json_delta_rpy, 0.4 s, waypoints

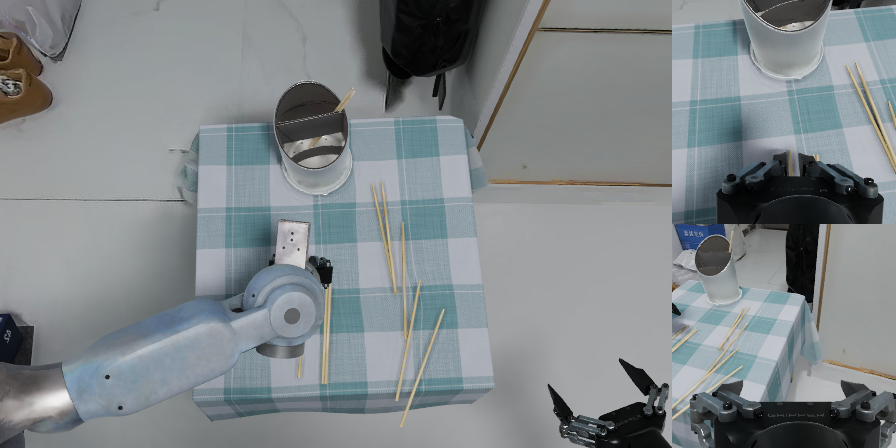R 302 -320 172, 77 24 -59, 29 -96 -1, 103. L 512 48 60, 46 -7 -88, -15 -99 0, 14. Camera 174 17 1129, 35 -1 -94, -4 -100 0

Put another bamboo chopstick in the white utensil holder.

{"left": {"position": {"x": -4.4, "y": 0.1, "z": -29.4}, "rotation": {"roll": 3.0, "pitch": 17.7, "yaw": 3.0}, "grip": 0.13}}
